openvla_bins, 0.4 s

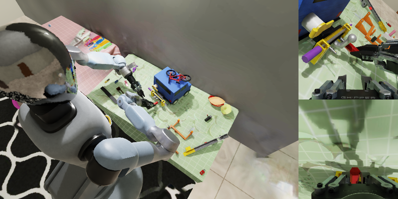R 35 36 1259, 58 7 81, -65 -57 51, 19. L -44 -23 1274, 57 81 11, -33 35 -88, 27. Camera 1122, 0 -55 -84

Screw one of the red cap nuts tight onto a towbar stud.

133 126 129 128 128 128 0 128 128 128 128 128 128 66
